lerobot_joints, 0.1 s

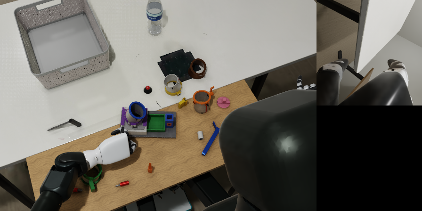R joints 8 -32 -17 -16 -100 4 12, 380 -517 117, 78 -42 -46, 57 19 80, 62, tips -19 32 218, -12 107 212, -21 60 145, -42 70 137, -64 81 133. L joints -46 47 -62 16 106 -11 54, 435 118 60, 38 -48 -79, -34 -87 36, 12, tips 25 101 183, 18 135 181, 26 99 132, 45 106 120, 66 117 112. Camera -4 184 1107, 44 -18 -88, -38 -93 0
{"right_j1.pos": 8.0, "right_j2.pos": -31.9, "right_j3.pos": -17.0, "right_j4.pos": -16.3, "right_j5.pos": -100.2, "right_j6.pos": 4.2, "right_j7.pos": 12.1, "right_grip.pos": 60, "right_thumb_x.pos": -18.9, "right_thumb_y.pos": 31.9, "right_thumb_z.pos": 218.1, "right_index_x.pos": -12.3, "right_index_y.pos": 106.8, "right_index_z.pos": 212.4, "right_middle_x.pos": -21.0, "right_middle_y.pos": 59.8, "right_middle_z.pos": 145.1, "right_ring_x.pos": -41.8, "right_ring_y.pos": 69.9, "right_ring_z.pos": 136.5, "right_little_x.pos": -63.9, "right_little_y.pos": 80.8, "right_little_z.pos": 133.4, "left_j1.pos": -46.2, "left_j2.pos": 47.1, "left_j3.pos": -62.1, "left_j4.pos": 15.7, "left_j5.pos": 106.4, "left_j6.pos": -10.8, "left_j7.pos": 53.5, "left_grip.pos": 11, "left_thumb_x.pos": 24.5, "left_thumb_y.pos": 100.9, "left_thumb_z.pos": 182.7, "left_index_x.pos": 17.8, "left_index_y.pos": 135.4, "left_index_z.pos": 180.7, "left_middle_x.pos": 26.1, "left_middle_y.pos": 98.6, "left_middle_z.pos": 132.1, "left_ring_x.pos": 45.3, "left_ring_y.pos": 106.1, "left_ring_z.pos": 119.6, "left_little_x.pos": 66.2, "left_little_y.pos": 116.6, "left_little_z.pos": 111.9}

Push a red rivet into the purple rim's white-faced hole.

{"right_j1.pos": 8.0, "right_j2.pos": -31.9, "right_j3.pos": -17.0, "right_j4.pos": -16.3, "right_j5.pos": -100.2, "right_j6.pos": 4.2, "right_j7.pos": 12.1, "right_grip.pos": 67, "right_thumb_x.pos": -18.9, "right_thumb_y.pos": 32.5, "right_thumb_z.pos": 218.1, "right_index_x.pos": -12.4, "right_index_y.pos": 106.6, "right_index_z.pos": 212.4, "right_middle_x.pos": -21.0, "right_middle_y.pos": 59.8, "right_middle_z.pos": 145.1, "right_ring_x.pos": -41.8, "right_ring_y.pos": 69.9, "right_ring_z.pos": 136.5, "right_little_x.pos": -63.9, "right_little_y.pos": 80.8, "right_little_z.pos": 133.4, "left_j1.pos": -49.2, "left_j2.pos": 47.2, "left_j3.pos": -67.1, "left_j4.pos": 15.5, "left_j5.pos": 103.0, "left_j6.pos": -9.0, "left_j7.pos": 53.7, "left_grip.pos": 0, "left_thumb_x.pos": 24.5, "left_thumb_y.pos": 100.8, "left_thumb_z.pos": 182.7, "left_index_x.pos": 17.8, "left_index_y.pos": 135.4, "left_index_z.pos": 180.7, "left_middle_x.pos": 26.1, "left_middle_y.pos": 98.6, "left_middle_z.pos": 132.1, "left_ring_x.pos": 45.3, "left_ring_y.pos": 106.1, "left_ring_z.pos": 119.6, "left_little_x.pos": 66.2, "left_little_y.pos": 116.6, "left_little_z.pos": 111.9}
